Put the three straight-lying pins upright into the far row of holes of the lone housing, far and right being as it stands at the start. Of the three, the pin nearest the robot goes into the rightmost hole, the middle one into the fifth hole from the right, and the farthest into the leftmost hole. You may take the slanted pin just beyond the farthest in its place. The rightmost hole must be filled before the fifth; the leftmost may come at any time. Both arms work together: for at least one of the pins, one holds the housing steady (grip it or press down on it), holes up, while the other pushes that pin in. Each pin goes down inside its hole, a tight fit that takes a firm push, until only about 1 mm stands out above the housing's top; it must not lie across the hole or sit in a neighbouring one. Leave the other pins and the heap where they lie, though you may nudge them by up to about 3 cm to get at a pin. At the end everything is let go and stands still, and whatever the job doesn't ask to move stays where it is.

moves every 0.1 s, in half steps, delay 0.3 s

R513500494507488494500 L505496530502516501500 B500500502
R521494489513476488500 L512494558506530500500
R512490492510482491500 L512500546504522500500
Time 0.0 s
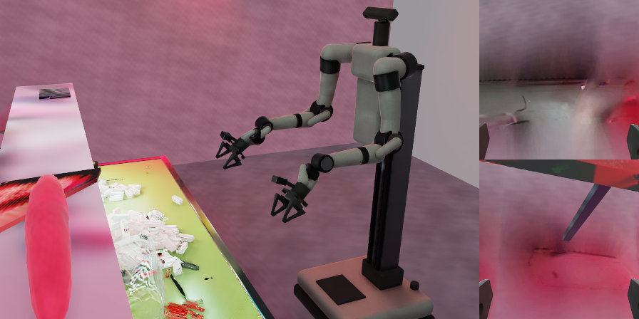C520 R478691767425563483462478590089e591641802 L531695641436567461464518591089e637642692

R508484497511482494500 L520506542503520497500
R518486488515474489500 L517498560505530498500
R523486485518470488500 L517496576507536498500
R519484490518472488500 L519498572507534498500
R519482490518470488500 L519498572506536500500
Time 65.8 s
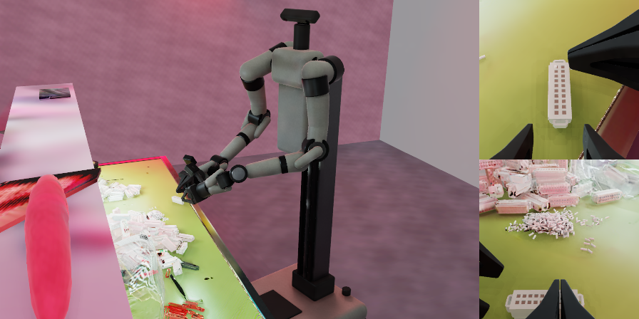C520 R438695697445515418417500556001e521644786 L447698689431554549557499582032e565641671

R502506497 L497506500
R503504500 L498504499
R503504500 L498502496
R501504498 L500504497
R502504501 L500504497
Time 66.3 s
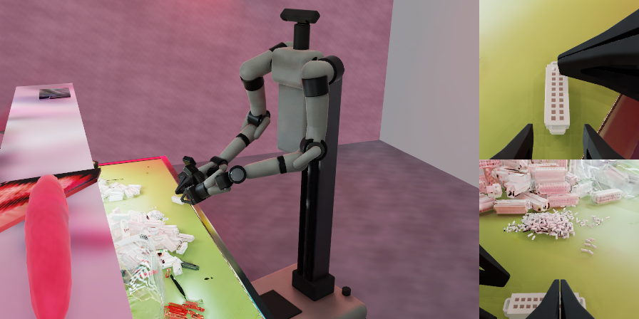C520 R438695696445514418417500556001e520644784 L446699690431553549557499582032e564642672

R502504501 L500504497
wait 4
R500502497 L498506503
R501502496 L493510507
R502504494 L491512509
R502504494 L491508509
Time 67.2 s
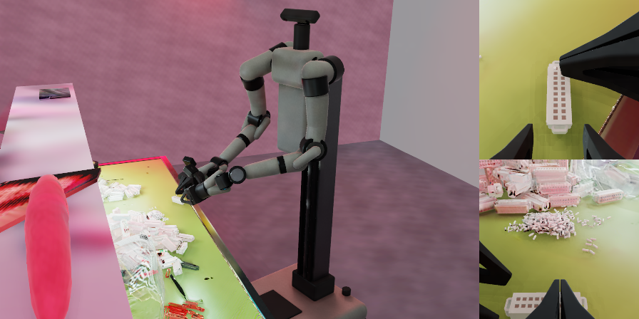C520 R438695696445514418417500556001e521644784 L446699690431554548557499582032e563641672

R502504494 L493506507
R500502493 L494508505
R500502493 L495506504
R499502494 L496504502
R500502497 L499502502500500500494
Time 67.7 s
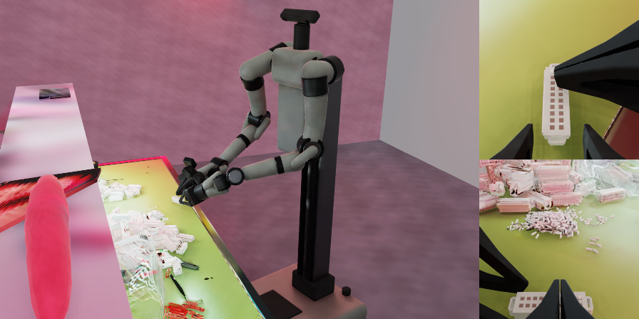C520 R439696695445515418417500555001e521645784 L444702692431554548557499582032e561641674

R501502496 L500502500500500500494
R501502496 L503508500500500500488
R500502497 L504512498500500500488
L504514498501500498488
L503510500501500498491
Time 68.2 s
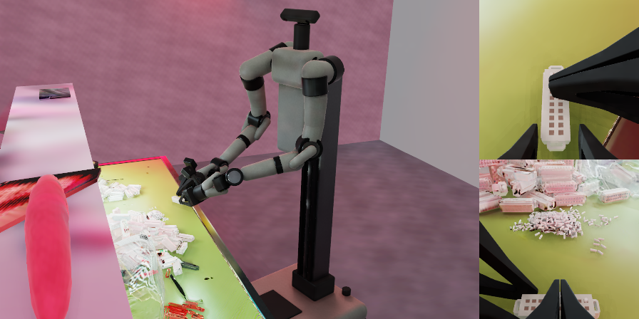C520 R439696694446514417417500555001e521645783 L443702692431553548557500582024e560641674

L504510501501500498494
L507510500500500497494
L507510500500500497504
L504506501
L503504502
